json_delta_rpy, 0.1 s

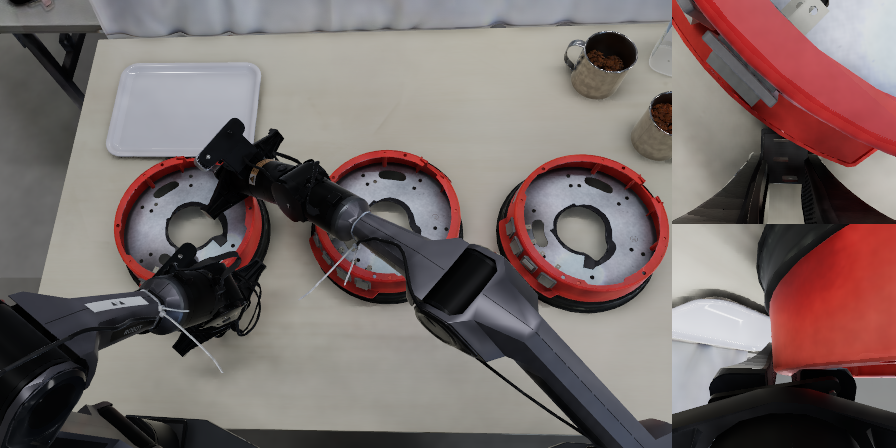R 418 260 67, 45 69 -58, -84 55 0, 13. L 198 236 24, 13 20 -97, 80 -60 -2, 19. Camera 0 1 853, 38 8 -92, 6 -100 -7

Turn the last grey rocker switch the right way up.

{"right": {"rotation": {"roll": 0.1, "pitch": 0.2, "yaw": 0.0}, "grip": 0.00}, "left": {"position": {"x": -2.8, "y": -2.8, "z": 0.6}, "grip": 0.12}}
